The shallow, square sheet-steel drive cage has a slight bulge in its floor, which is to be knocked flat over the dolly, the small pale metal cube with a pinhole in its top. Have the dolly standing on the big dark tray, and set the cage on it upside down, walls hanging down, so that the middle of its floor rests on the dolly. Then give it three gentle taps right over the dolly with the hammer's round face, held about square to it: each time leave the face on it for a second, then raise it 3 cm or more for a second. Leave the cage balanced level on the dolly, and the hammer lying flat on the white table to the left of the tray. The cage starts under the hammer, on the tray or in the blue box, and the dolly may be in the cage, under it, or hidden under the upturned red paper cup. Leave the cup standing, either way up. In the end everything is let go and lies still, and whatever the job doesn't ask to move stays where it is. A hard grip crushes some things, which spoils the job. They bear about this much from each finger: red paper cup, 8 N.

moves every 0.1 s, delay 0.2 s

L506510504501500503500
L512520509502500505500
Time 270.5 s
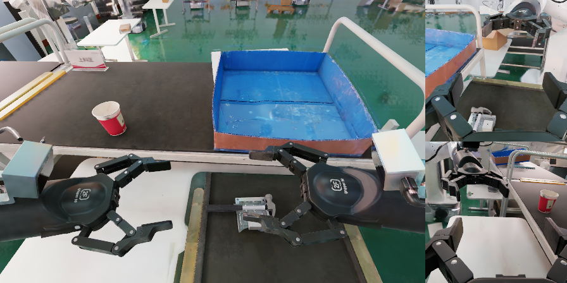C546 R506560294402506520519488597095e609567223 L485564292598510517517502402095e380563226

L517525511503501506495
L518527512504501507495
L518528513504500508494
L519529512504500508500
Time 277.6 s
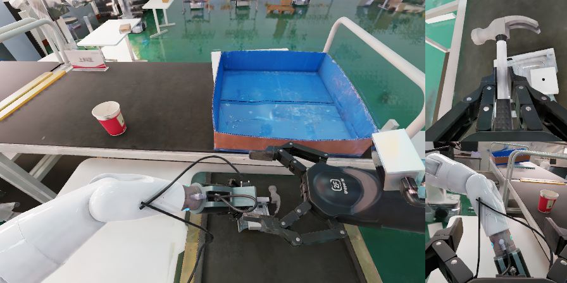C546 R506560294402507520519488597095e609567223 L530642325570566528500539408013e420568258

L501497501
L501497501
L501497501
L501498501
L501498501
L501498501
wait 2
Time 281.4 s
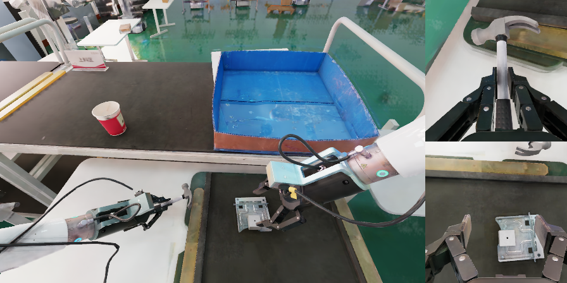C546 R523619308441580507504494600078e597540252 L456652329556564553538537415013e383569224

R507529508498498487500 L461514494501490504490
R507530509498498487494e473490520 L464515494502491504490
R506531508498498487494e470491520 L465517495502491504490
R505526509498499488500 L469518494501492504490
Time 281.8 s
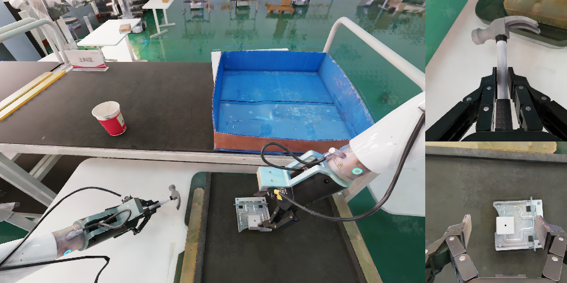C546 R527631310455589503501497600076e589539258 L443656329546564562548541422013e379568218

R503523507499499491500 L480517496501495503490
R502522505499499493500 L489516497
R503521503499499494500 L494516497500499501490
R501517502499499495500 L496513498
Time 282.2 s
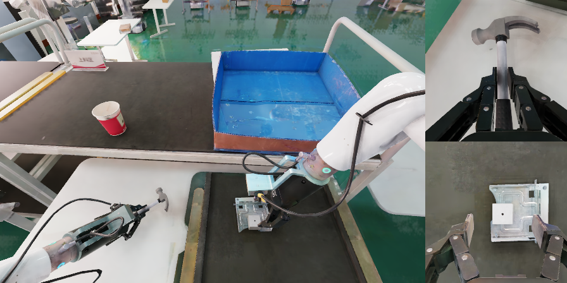C546 R529641313468595501500499600073e580537264 L434662327539564566551545427013e378568214

R500513501499499497500 L497510499500499500490
R501510501500499498500 L497509497
R501506500 L499509497
R500503500e497496501 L500509498
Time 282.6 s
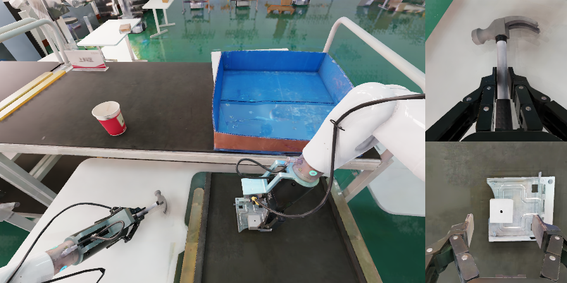C546 R530646314472596500499500600073e575539266 L432665327538564567553544428013e380571213

Re497495502 L502511497
R499498502 L502511497
R500498502 L501510497
L501506497
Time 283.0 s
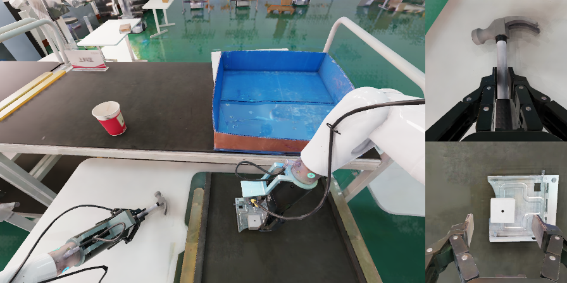C546 R530647314473596500499500600073e574538266 L432668327537564567553545428013e381574212

L501504498
L501503498
L501503497
L501503497
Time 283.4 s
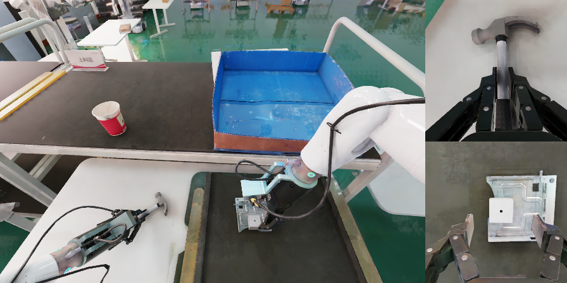C546 R530647314473596500499500600073e574538266 L432669328537564567553544428013e382575212

L501503497
L501502498
L501502498
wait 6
L500500500500499500527
L500500500500499500527
L499499500500501501523
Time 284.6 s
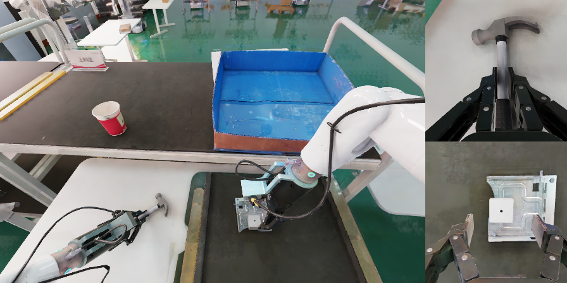C546 R530647314473596500499500600073e574538266 L433670327537564567555543428016e382575212

L498501499500500501507
L498502499
L499501499
L499501499
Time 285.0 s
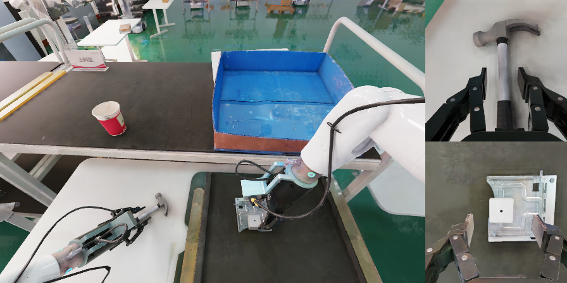C546 R530647314473596500499500600073e574538266 L433669327537564567554544428039e382575212

L499501499
hold
hold
hold
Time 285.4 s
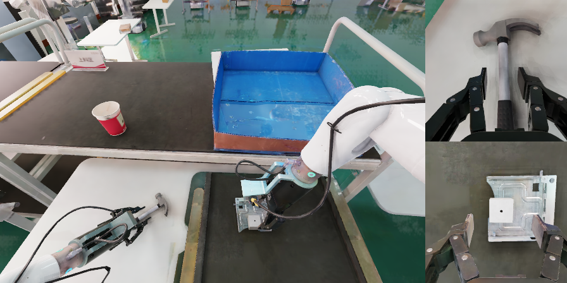C546 R530647314473596500499500600073e574538266 L433669327537564567554544428039e382574213

hold
R498513500500501500486
R497523500500501500486
R498525497499501499490
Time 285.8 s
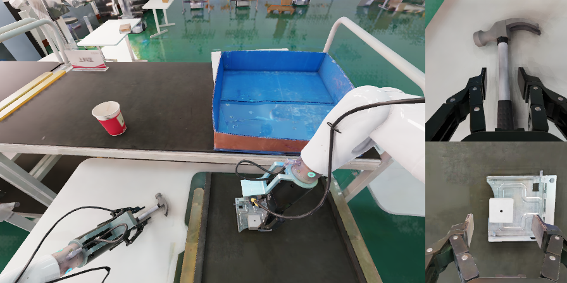C546 R530648315472596501499499600069e574539266 L433669327537564567554544428039e382574213

R498520498
R498517499
R500515498
R500512498
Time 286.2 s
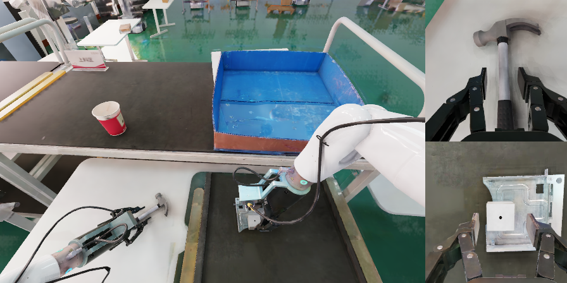C546 R529656315473596501501499600059e572543266 L433669327537564567554544428039e382574213

R500509498
R499509498
R500509499
R500509499
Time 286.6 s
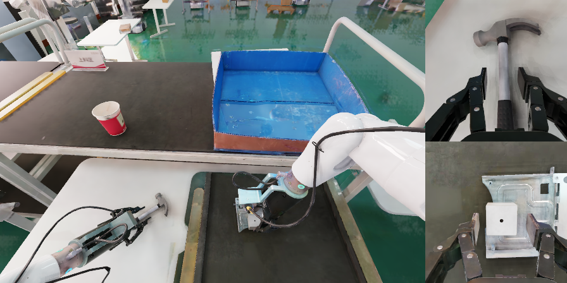C546 R529660314473596501501500600059e571546266 L433669327537564567554544428039e382574213

R499508499
R499505498500499500466
R499503498500499500466
R499501499499500500475
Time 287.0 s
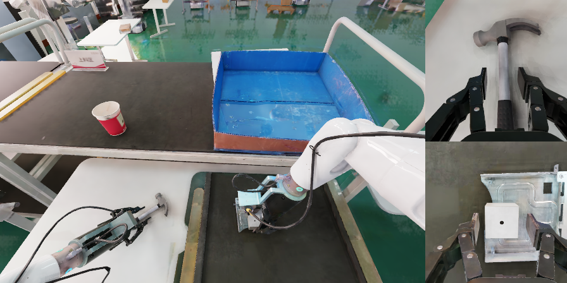C546 R529662314473596501500500600050e570547266 L433669327537564567554544428039e382574213

R500501499499500500488
R500501499500500500488
R500501498500500500488
R500501498
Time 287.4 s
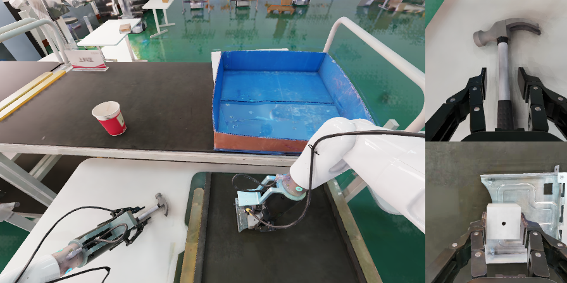C546 R529662314473596500500500600038e569547266 L433669327537564567554544428039e382574213

hold
hold
hold
hold
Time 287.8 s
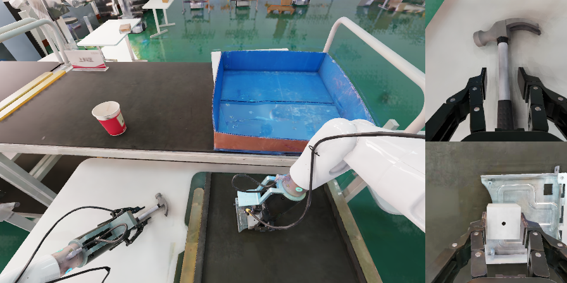C546 R529662314473596500500500600038e570546266 L433669327537564567554544428039e382574213

R500493499
R500485499
R500472502
R500463505
R500474505
R500489505
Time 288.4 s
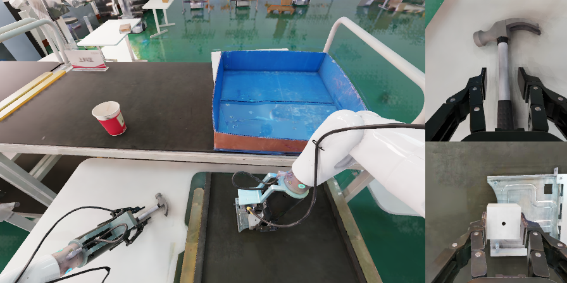C546 R529654313474596499500501600038e572544266 L433669327537564567554544428039e382574213

R499497502
R499497502
R499497502
R499497503
